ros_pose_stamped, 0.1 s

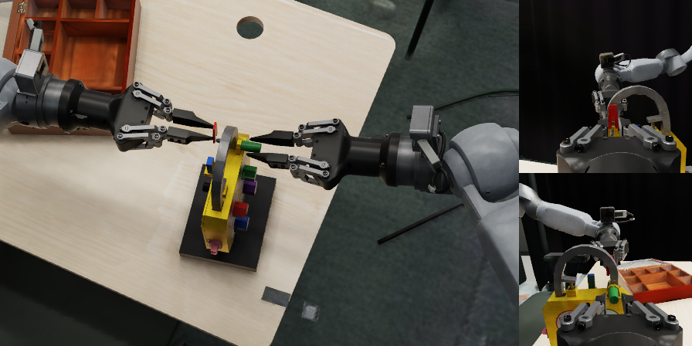R 457 190 192, -20 95 -23, 98 19 -5, 23. L 442 253 216, 21 -98 -4, -98 -21 2, 16. Camera 108 33 1015, 35 15 -92, 40 -92 0
right_pose: {position: {x: 0.4569, y: 0.1898, z: 0.1916}, orientation: {x: -0.510, y: -0.597, z: -0.378, w: 0.490}}
right_gripper: {position: 0.0226}
left_pose: {position: {x: 0.4422, y: 0.2530, z: 0.2159}, orientation: {x: 0.565, y: -0.446, z: 0.536, w: 0.441}}
left_gripper: {position: 0.0155}

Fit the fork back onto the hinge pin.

right_pose: {position: {x: 0.4570, y: 0.1895, z: 0.1915}, orientation: {x: -0.510, y: -0.597, z: -0.378, w: 0.490}}
right_gripper: {position: 0.0231}
left_pose: {position: {x: 0.4438, y: 0.2524, z: 0.2138}, orientation: {x: 0.558, y: -0.447, z: 0.539, w: 0.445}}
left_gripper: {position: 0.0000}
